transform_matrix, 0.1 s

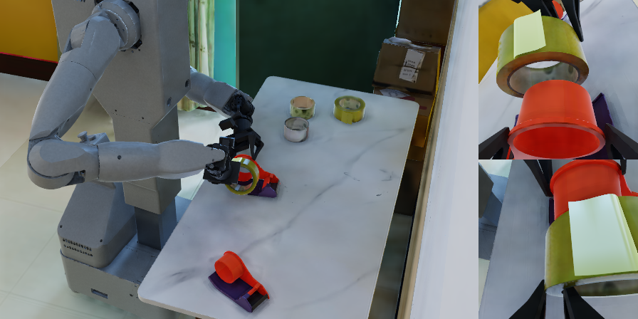R 409 -210 95, -14 57 -81, 97 23 -1, 15. L 409 -91 79, 40 -86 -32, -84 -21 -50, 78. Base. Head 0 54. Camera 1114 -1631 1408, -33 71 -62, 91 42 0
right matrix: -0.185 0.973 -0.141 0.409 0.790 0.233 0.568 -0.210 0.585 -0.006 -0.811 0.095; gripper: 0.015
left matrix: -0.366 -0.839 0.403 0.409 -0.470 -0.208 -0.858 -0.091 0.804 -0.503 -0.318 0.079; gripper: 0.078
base: 0.000 0.000 0.000
head: 0.000 0.949

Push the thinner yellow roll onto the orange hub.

right matrix: -0.183 0.973 -0.141 0.409 0.790 0.231 0.568 -0.210 0.585 -0.007 -0.811 0.095; gripper: 0.000
left matrix: -0.323 -0.863 0.389 0.413 -0.461 -0.215 -0.861 -0.090 0.826 -0.457 -0.329 0.085; gripper: 0.068
